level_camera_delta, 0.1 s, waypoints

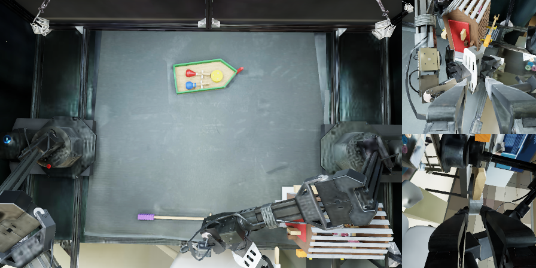R 176 705 -326, 79 19 -58, 24 -97 0, 13. L 16 557 -305, 85 42 31, 35 0 -94, 23. Camera 870, -2 100 7, 100 2 0

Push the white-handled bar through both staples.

R507497489500499485487 L499497500499501499501
